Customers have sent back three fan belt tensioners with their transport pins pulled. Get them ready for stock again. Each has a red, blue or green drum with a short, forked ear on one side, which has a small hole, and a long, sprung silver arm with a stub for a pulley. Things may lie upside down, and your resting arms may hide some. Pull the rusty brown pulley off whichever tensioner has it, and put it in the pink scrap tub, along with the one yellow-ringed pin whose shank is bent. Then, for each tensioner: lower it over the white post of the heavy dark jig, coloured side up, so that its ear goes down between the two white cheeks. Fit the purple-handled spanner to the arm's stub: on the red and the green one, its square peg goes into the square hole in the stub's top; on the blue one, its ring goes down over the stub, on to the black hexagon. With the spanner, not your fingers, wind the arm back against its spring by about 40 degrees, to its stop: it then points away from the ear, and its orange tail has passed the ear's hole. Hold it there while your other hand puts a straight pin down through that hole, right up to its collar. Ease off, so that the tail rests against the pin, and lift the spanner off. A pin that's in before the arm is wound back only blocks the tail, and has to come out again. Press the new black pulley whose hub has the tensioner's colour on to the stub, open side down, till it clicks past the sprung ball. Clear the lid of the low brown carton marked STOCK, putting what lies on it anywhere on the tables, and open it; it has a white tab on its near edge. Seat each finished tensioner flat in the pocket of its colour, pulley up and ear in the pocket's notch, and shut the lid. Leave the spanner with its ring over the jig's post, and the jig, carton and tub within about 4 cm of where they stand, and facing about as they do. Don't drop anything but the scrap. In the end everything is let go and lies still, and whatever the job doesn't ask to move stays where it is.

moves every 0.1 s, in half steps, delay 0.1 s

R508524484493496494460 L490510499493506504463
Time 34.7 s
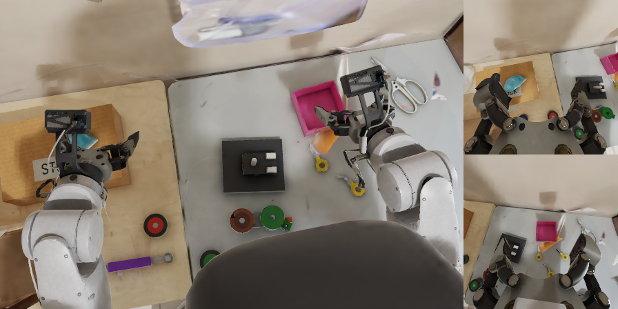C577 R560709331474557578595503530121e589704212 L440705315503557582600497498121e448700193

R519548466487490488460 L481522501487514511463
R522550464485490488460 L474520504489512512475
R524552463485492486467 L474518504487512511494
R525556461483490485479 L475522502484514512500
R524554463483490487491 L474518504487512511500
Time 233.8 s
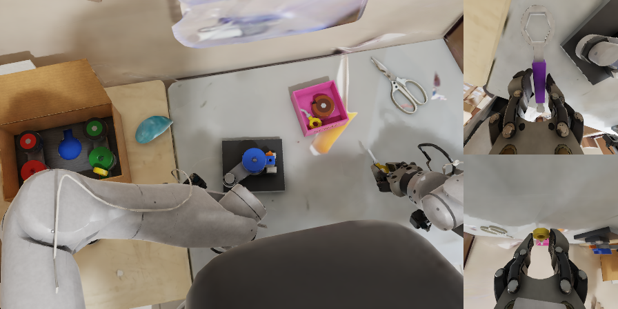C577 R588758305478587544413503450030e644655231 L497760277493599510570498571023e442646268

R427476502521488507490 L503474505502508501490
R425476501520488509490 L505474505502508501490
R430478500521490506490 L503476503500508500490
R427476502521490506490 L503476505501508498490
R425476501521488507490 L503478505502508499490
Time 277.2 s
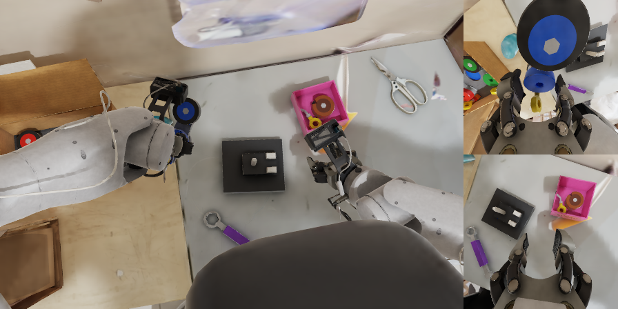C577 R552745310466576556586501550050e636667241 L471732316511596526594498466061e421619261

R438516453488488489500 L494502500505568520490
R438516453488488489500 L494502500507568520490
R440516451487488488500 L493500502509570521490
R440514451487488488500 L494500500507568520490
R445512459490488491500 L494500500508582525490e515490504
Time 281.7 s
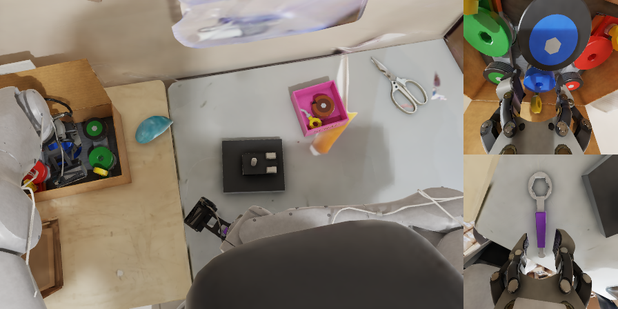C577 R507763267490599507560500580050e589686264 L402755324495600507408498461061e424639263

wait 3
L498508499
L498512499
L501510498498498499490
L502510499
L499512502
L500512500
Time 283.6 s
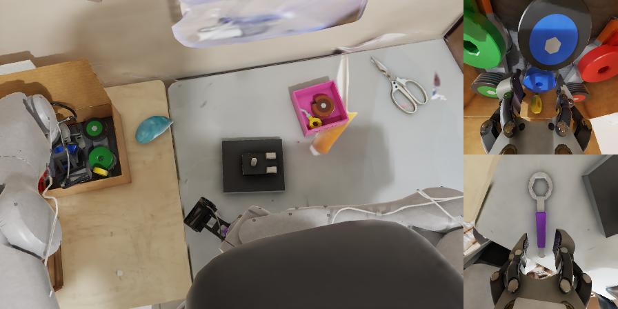C577 R507763267490599507560500580050e588686265 L402762324495600506409498459061e427650261

L500500500
L500500500
hold
hold
hold
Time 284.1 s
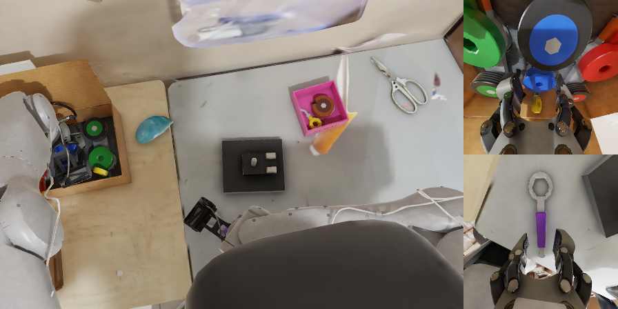C577 R507763267490599507560500580050e588686264 L402762324495600506409498459061e427650261

hold
R500518500
R501536498
R502542494
R500538494
R499526496
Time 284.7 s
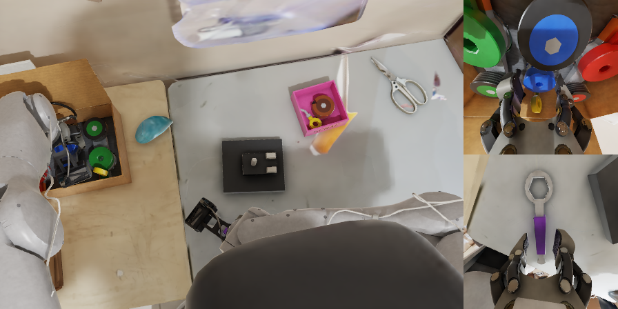C577 R507769268490599508560500580050e588688263 L402762324495600506409498459061e427651261

R500518494
R499510496498500501460
R499504496498500501460
R501500498498500499463
R501500498500500500478
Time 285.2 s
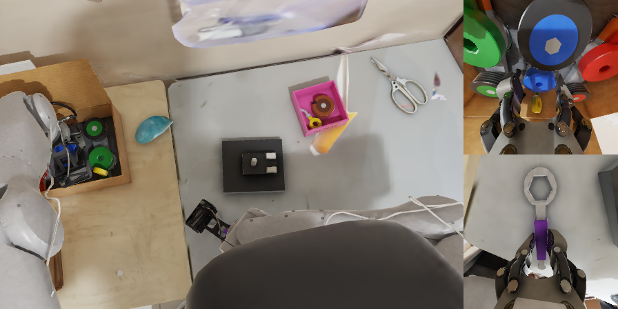C577 R507772267490599506560501580023e587689262 L402762324495600506409498459061e427651261

R500502500500500500478
R500502500500500500478
R500476500
R500452500
R497462503
R498486506
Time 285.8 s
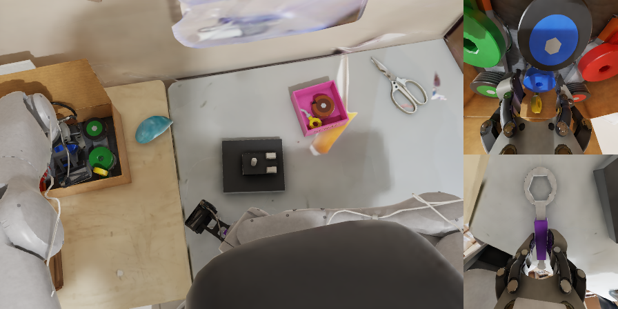C577 R507767266491599506560501580023e588688263 L402762324495600506409498459061e427651261

R503498503
hold
hold
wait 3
R506492510502504501490 L500500500500500500514
R511484520503508503490 L500500500500500500508
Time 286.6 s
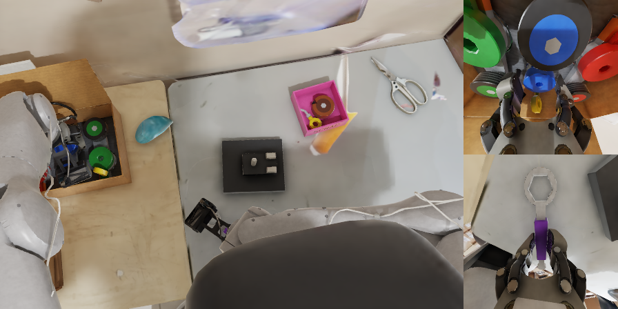C577 R507766267490599507560501580023e589687263 L402762324495600506409498459061e427650261

R514480524505510503490 L500500500500500500505
R514478524505510503490
R515478522505510503490 L499476502
R515480522505510503490 L499452502
R515482522505508503490 L495436505
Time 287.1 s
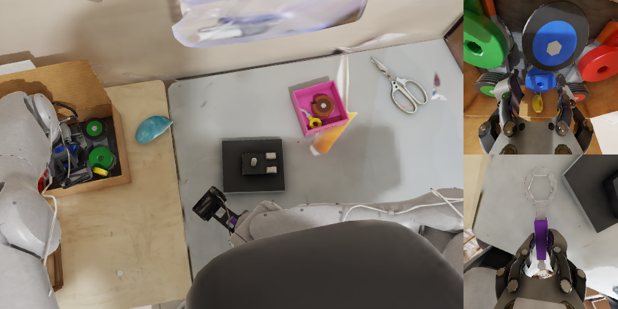C577 R511761272488599512567499575023e593685264 L403760324495600505409498460068e427647262

R514482524505508503490 L497436503
R516482527505510503490 L498438501
R516482525505510503490 L497438503
R516482525505510503490 L494440507510486501474
R514482524505510503490 L496442509518474503474
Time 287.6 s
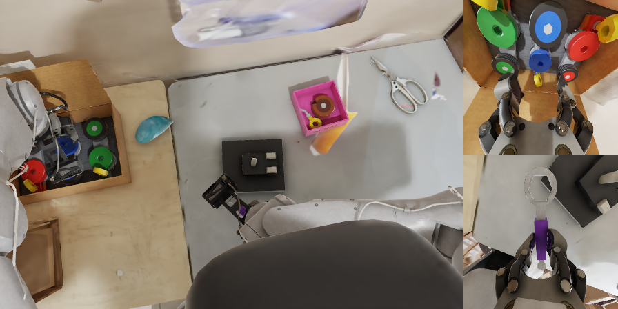C577 R515757278487598517573498569023e598684264 L402746324494600507409498458063e422630262

R513488522505508503490 L500442506520470501484
R511492520505506503490 L506442508520470501500
R510496517503506503490 L504442507521470499500
R511498515501506502490 L504444509523472498500e457458458
R511498513501506502490 L502444509523472498500e456466453
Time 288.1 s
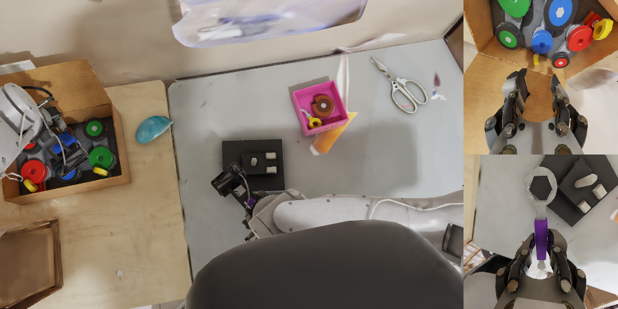C577 R518754283486597522577497564023e602683263 L401732326487597522424505435042e415615256

R511498513503506503490e511512482 L508444510524470496500
R512498511503506503490e512514478 L508442510524470494500
R511500507 L506444510524472494500
R512500511501504502490 L502444509526472494500
R511498515501506502490 L504444507527474493500
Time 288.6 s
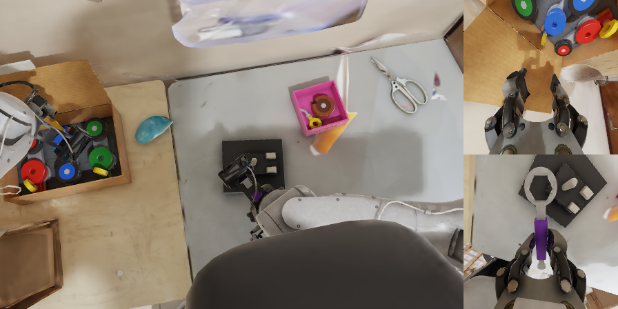C577 R521753287485596525580497560023e605684260 L401718328481590539444522420042e406608245

R510500511501506502490 L504444507525474492500
R508502510 L504444509527474491500
R509504506501504502490e505514481 L506444510527476491500e468506455
R508504508e504516476 L502446507525476490500
R509506504499504502490 L504446509526476486500
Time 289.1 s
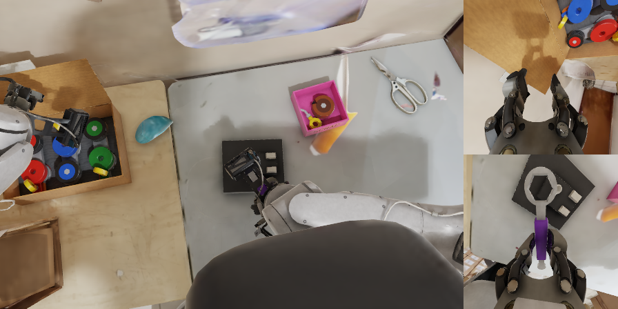C577 R523753290484595528582497557023e607684258 L400705330475581553465544417042e399607235

R508506508499506502490 L503444511526476486500
R510506511502506501490 L500456523522476485500
R510506511 L501466535519476482500
R508504508502504501490 L496482547511478480500
R508504508e504512478 L498494549507482481500
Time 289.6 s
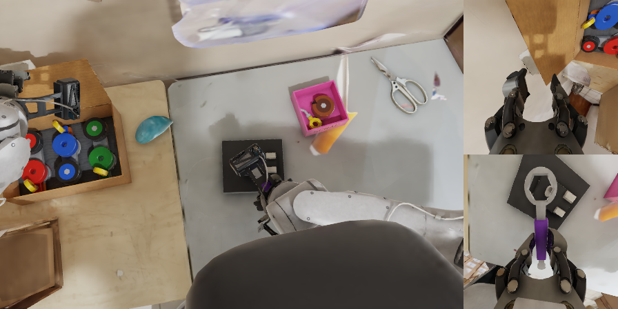C577 R525754292484594529584497554023e608686256 L400694335472573562491563423042e396608231

R507504506e502516476 L497498545506484485500
R502506499 L499500527503490490500
R499504498499502502490 L500500523498494493500
R499502502 L500500523496494491500
L500498523498492491500e506512516
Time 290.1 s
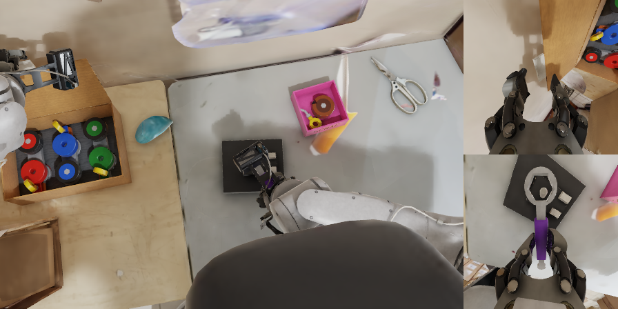C577 R526754294484594530585497552023e609687253 L399694344473575560506564423042e399610238

R501502502 L500498516498494493500e505512512
R502504501499502502490e500510485 L500500515497494495500
R503504503e500512484 L500498516497494495500
R501504498 L500500516498496493500
R499504498 L500500515500496494500
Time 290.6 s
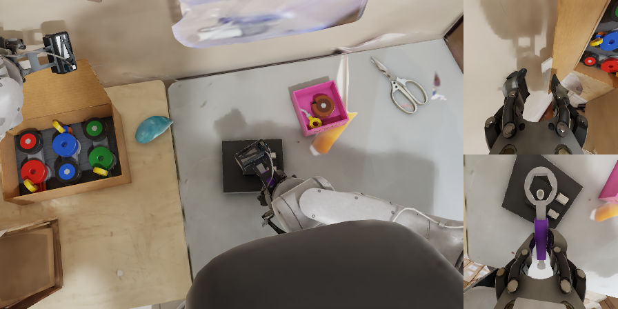C577 R526754295484594531586498551023e609688251 L399694348474578557514561422042e402611241

L500500508
hold
hold
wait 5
R500506500
R500510500502498501490
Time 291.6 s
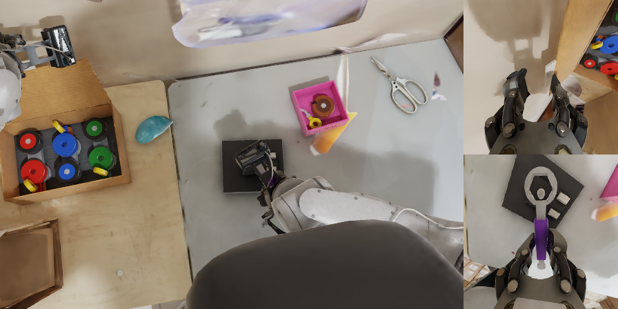C577 R526755295484594531586498552023e609689250 L399694349475579556516561422042e402612243

R501510498
R503512497
R503516497
R503514497
R501512496e494512484
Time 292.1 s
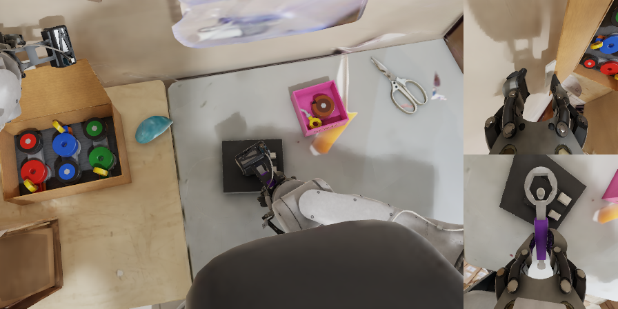C577 R526757295483593532585498552023e609690249 L399694349475579556516561422042e402612243

R499514498e492514481
R499514496
R501512498
R500512500
R501510498
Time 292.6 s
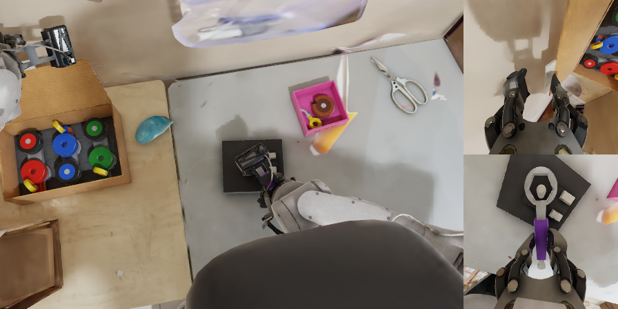C577 R526760295483593531585498552023e608692247 L399694349475579556516561422042e402612243

R501512498
R501514498
R501512498e493510486
R499512498e492512483
R499514496
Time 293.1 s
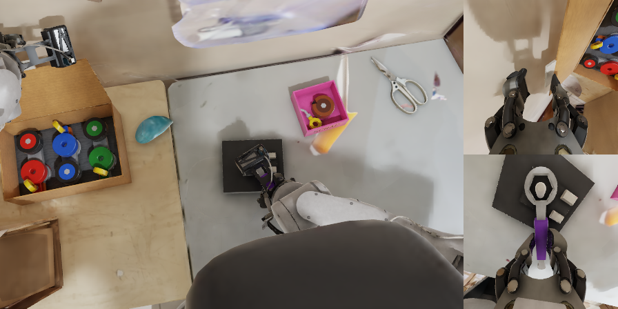C577 R527763295483593532585498552023e607693245 L399694349475579556516561422042e402612243

R499512496
R500510500
R500512500
R501512498
R501508498
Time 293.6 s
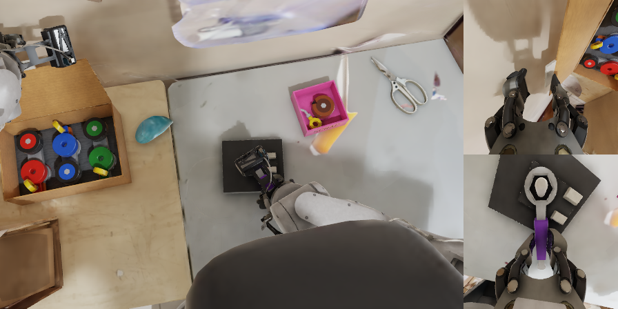C577 R526766295483593532585498552023e606694243 L399694349475579556516561422042e402612243

R500500500
hold
hold
hold
hold
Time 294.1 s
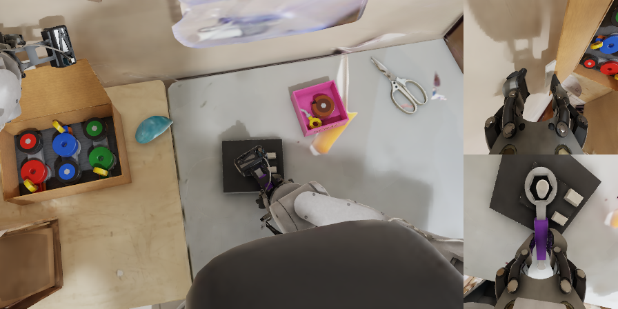C577 R526766295483593531585498552023e606694243 L399694349475579556516561422042e403612243

R500502500502500501528 L501520496
R500502500502500501528 L503540495498500499500
R501500498500500500523 L504552491494500500500
R502500499500500500505 L502552492
R500478500 L502530486
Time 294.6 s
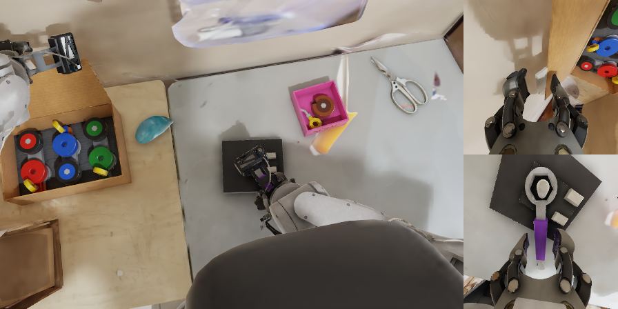C577 R526766295483593532585498552049e606694244 L400701349475580555516559421042e403614244

R500454500 L501512480501500502500
R497446503 L505498458508496508500
R498450506 L509498434512492511500
R500460506e504498501 L513502433508494508500e467508454
R515472514e509496498 L515508434508494508500e471516459
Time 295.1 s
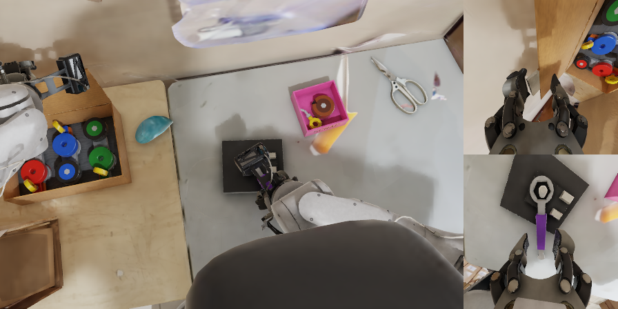C577 R526756294483593531585498552049e608692245 L401703339468575558515565426042e399614239

R528486513498502499500 L516512432512492509500
R531492514496502499500 L517516434508494508500
R531488516496500499500 L515522434506494508492
R536486522 L514526431508492510492
R534488521498502499500 L513530435506494508495
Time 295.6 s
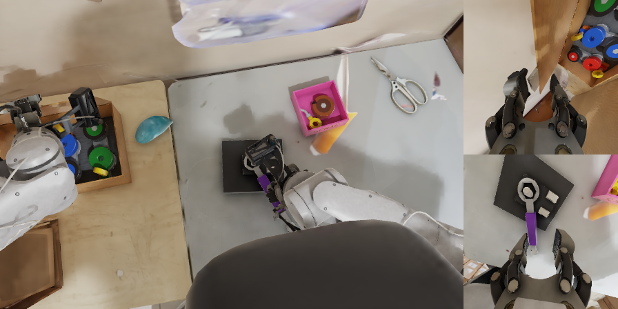C577 R533753297484594529585499552049e611690246 L404704324457564563514574434038e395618233

R532488519 L512536437502494507494e493528494
R534486519499502498500 L511540435502494507494e494530498
R532488519e523476514 L513540441501494504500
R532488519498500499500e525474517 L512546445499496504493
R536488520497500497500 L514550448499498502494
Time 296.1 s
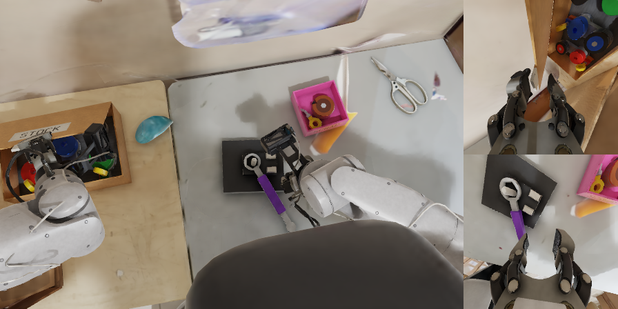C577 R541751301485595526586500551049e616686247 L407712309449559563513578438029e394623233

R534488521 L512550447
R526490517 L510552453496498501494
R523492514498502499500 L509558457497496503494
R516494510 L508556463
R519492513e516480510 L507558467
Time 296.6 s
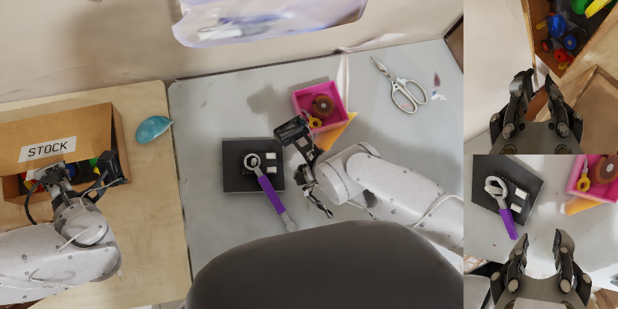C577 R547749304486596524586500550049e620682248 L409725298446558561514578439019e396630238

R524492512e518476511 L503558472
R519494513 L501538480
R514494508499500498500 L502534486
R514494508 L501536488
R516494510 L502538486
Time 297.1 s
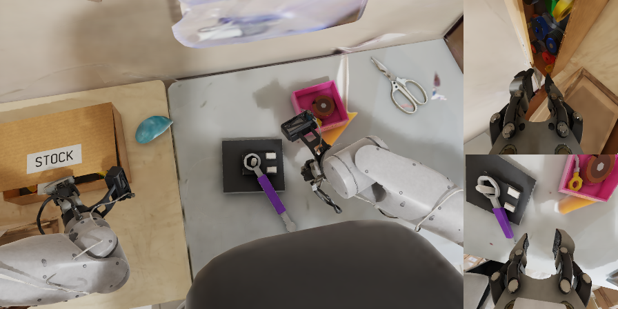C577 R551748306487596523586500550049e623679249 L410735293446558561514577438019e399637241

R510496509 L502522492
R509496506e508484510 L503518497
R509496506500502500500e510482511 L502518499
R512496509 L503518497
R506496508 L503516497
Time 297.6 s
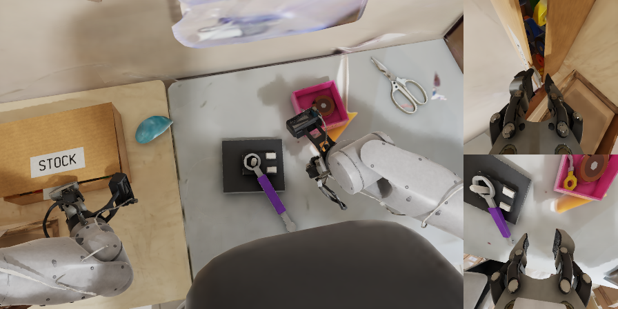C577 R554747307487597523587500550049e624676250 L410741292446558560514577438019e401641243

R507496506 L502514499
R507496504 L502514499
R507496506 L501514498
R503496505 L501512498
R501498504e504490509 L502506499
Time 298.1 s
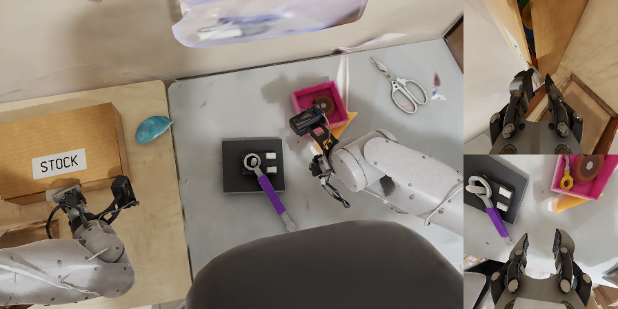C577 R555747308488597523587499549049e625675250 L410745291446558560513577438019e402644243

R501498502e504490509
R503498503
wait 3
L500502500
L500504500
L499506502
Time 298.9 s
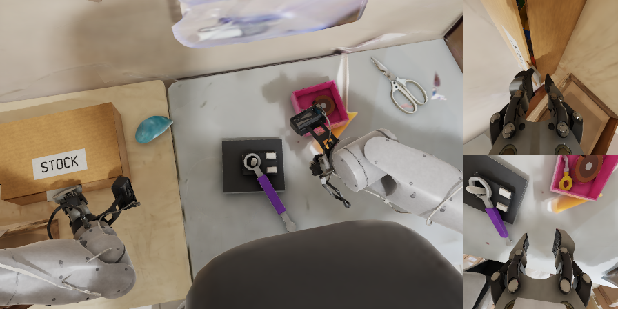C577 R555747308488597523587499549049e626674251 L410746291446558561514577438019e402644243

L499506502
L500506500
L500506500
L500506500
L500506500
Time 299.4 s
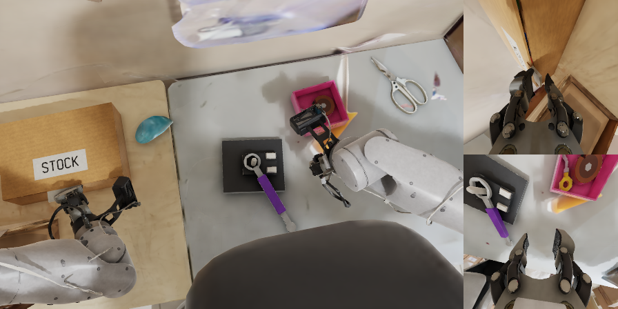C577 R555747308488597523587499549049e626674251 L410747291446558561513577438019e403645244

L500508500
L500508500e496512491
L500500500
hold
L500498500
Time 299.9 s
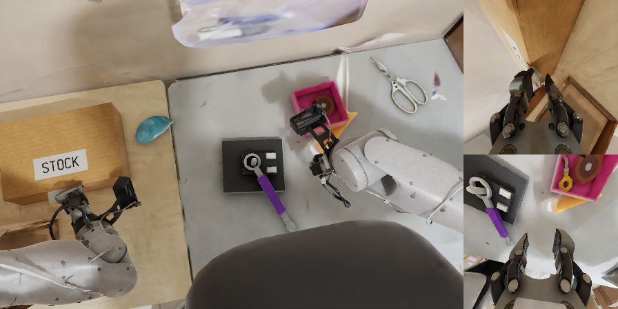C577 R555747308488597523587500549049e626674251 L410747291446558561514577438019e402647243

L501496498
hold
L496498499
L496500499
L496500499499498502521
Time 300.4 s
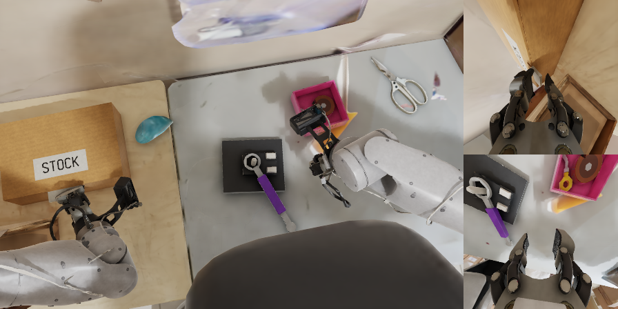C577 R555747308488597523587500549049e626674251 L411747291446558561514577438019e402646243

L496500501500498500521
L500500500500500500513
hold
hold
hold
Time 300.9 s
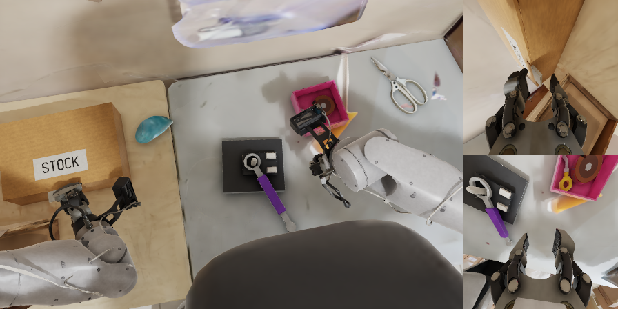C577 R555747308488597523587500549049e626674251 L410747291445558560514577438039e402646243

hold
L514488487
L526474474
L533470467
L531470467
L536460482501500498540e519466532
